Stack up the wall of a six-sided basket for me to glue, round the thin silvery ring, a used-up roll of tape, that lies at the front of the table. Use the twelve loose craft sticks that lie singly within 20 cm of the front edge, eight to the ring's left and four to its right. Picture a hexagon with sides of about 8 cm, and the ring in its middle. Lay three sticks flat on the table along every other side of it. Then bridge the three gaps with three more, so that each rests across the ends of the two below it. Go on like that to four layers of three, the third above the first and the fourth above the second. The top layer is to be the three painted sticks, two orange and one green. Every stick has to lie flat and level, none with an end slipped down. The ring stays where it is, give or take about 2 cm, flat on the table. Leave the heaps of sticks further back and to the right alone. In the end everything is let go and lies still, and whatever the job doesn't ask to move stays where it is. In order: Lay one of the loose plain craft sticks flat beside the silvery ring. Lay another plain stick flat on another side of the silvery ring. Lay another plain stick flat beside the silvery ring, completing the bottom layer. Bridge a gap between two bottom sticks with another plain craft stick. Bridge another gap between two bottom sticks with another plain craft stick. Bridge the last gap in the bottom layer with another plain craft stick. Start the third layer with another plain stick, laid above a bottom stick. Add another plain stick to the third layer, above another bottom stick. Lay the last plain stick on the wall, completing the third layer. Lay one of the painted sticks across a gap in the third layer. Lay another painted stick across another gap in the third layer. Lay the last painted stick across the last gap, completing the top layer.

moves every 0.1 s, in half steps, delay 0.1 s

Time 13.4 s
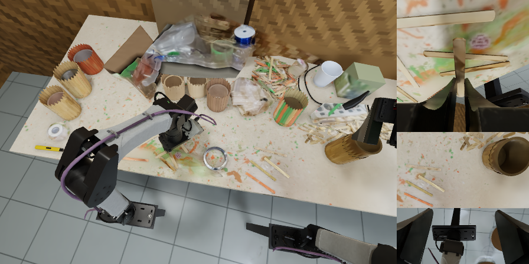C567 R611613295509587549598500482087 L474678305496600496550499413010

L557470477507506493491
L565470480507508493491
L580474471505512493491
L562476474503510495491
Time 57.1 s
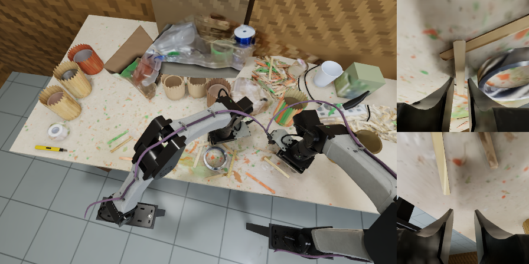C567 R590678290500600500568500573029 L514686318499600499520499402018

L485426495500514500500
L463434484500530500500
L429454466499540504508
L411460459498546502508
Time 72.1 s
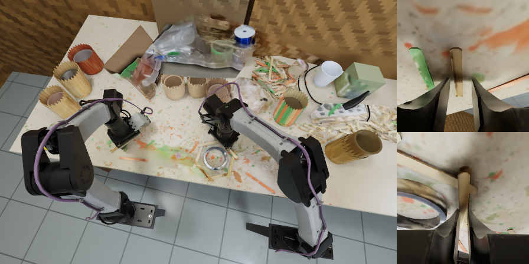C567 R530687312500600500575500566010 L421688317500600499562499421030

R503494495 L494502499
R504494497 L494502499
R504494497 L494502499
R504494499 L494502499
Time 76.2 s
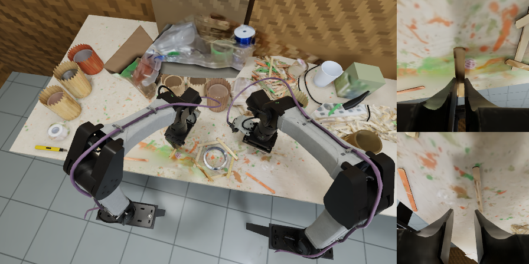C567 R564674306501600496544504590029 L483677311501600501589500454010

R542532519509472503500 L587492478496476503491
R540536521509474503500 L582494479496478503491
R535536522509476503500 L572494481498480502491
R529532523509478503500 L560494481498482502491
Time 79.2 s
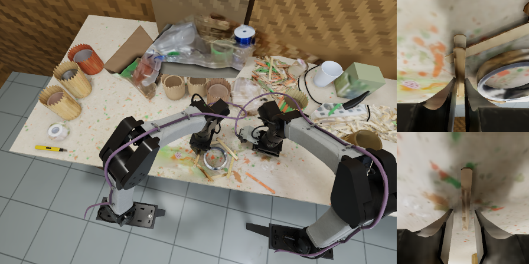C567 R573688308500600499530501596029 L501685308500600500595500468010

R503504504
R503504504
R503506504
R503506506
R503506504 L502500502
R503506504 L503504504
R503506504500498500470 L502504502500500500514
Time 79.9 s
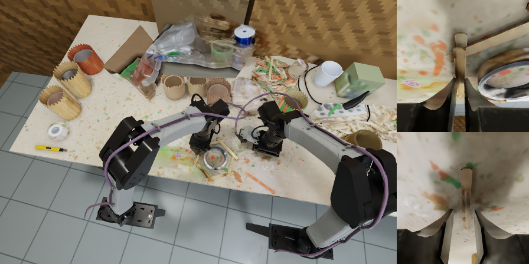C567 R573688308500600499530501596029 L501685307499600499595500468010

R503506504500498500470 L502504502500500500508
R502506498498498500486 L502504502500500500506
R501506496498498500492 L503504504
R501506496498500500492 L502504502
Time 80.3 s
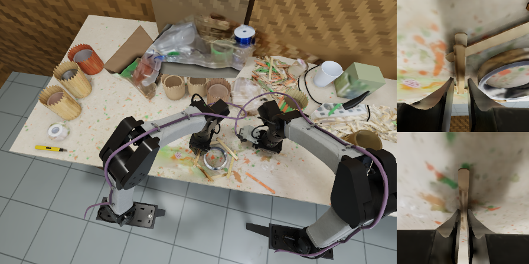C567 R573688309500600500529500596009 L501685307499600499595500468018

R501506496498500500492 L502504502
R501506496 L502504502
R501482496 L503470504
R501458496 L503436504
R490432492498496500492 L490428500502484498500
R482408489498492500492 L470438493500468500500
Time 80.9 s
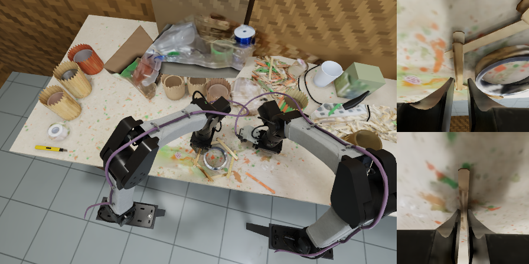C567 R573687308500600499528501596009 L502681309500600500595500469018

R463410484500488502492 L443454486498454502508
R451420474502486502492 L428462487500448500508
R441436466500484502492 L416474487500444500510
R441446466502486502492 L419480488500444500505
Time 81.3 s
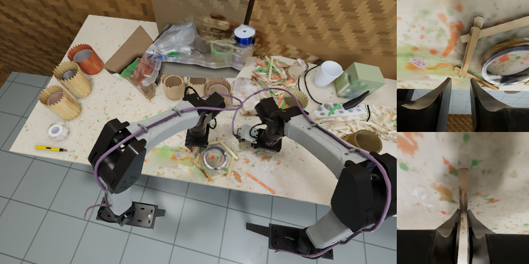C567 R568681307501600498521502598009 L494677307499600499600501490027

R443452468502490502492 L425484491502444498500
R444452470505492503492 L430486492504444497500
R443454468505494503492 L430488494506444497500
R443454466503494504492 L435488498507444495500
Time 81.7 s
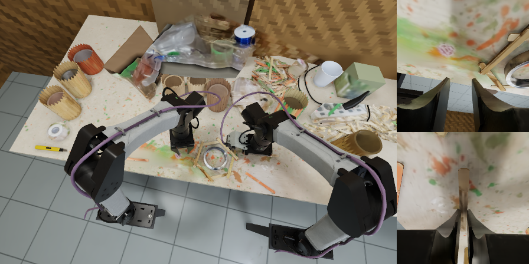C567 R559681303501600498511502599009 L482676305497600496598503518030

R445456465503494504492 L435490500507444495500
R445458465503496504492 L437492501507444495500
R443456466503496504492 L437494501509444496500
R443456466503496504492 L437494501509446496500
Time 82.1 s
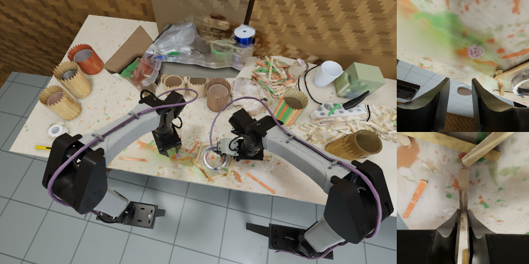C567 R550681299502600498504502600009 L471675304498600496589504545030

R441456468503494504492 L437494499509446496500
R440458470503494504492 L437494501509446496500
R440460470503494504492 L437496499508446497500
R441464468500496502492 L436498497508446497500
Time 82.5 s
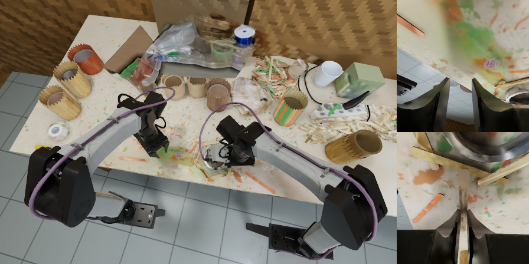C567 R541679295501600499496501600009 L461674303499600496574503568030

R443468468500496502492 L434498496508446497500
R445472467498496500492 L434498494508446499500
R447476465498494498492 L436498493508448499500
R445478465498494498492 L435500491506448499500
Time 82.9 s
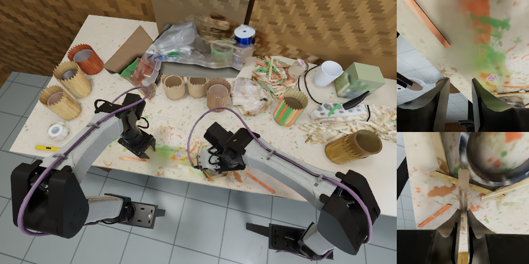C567 R532678291500600500489500599009 L450674303500600497552503585030

R445482465498494498492 L435508489506448499500
R445484465498494498492 L435514487504448499500
R449492467498496498492 L439526489504452499500
R456494469498496498492 L446532495508456501500
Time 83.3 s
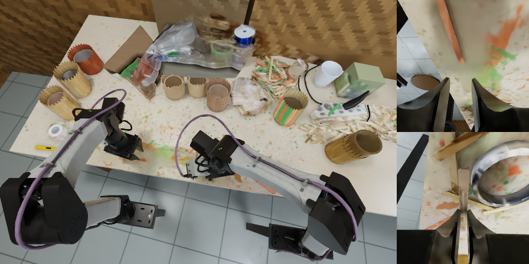C567 R524679287500600500482500598009 L440676301500600495526504596030

R463494474 L457532500510464500500
R475498484 L472532505511478502500
R482500491 L485530509513488502500
R485502497501506504492 L494530509511494502500
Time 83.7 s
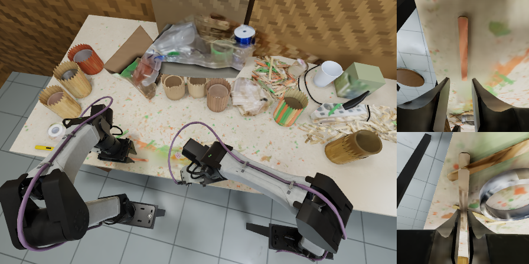C567 R521682284502600499479502598009 L435681300501600496513504599030

R485506497501504504492 L495530505508496501500
R487510494501504504492 L495528505508496501500
R491510494 L494528503506496501500
R491510494 L494528501
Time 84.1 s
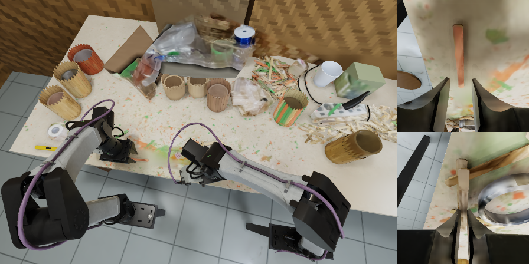C567 R520684285502600499479501598009 L435684301501600498513502599030

R489510494 L496528501
R491506494 L496524499
R491502494 L496518499
R491496494 L496512499
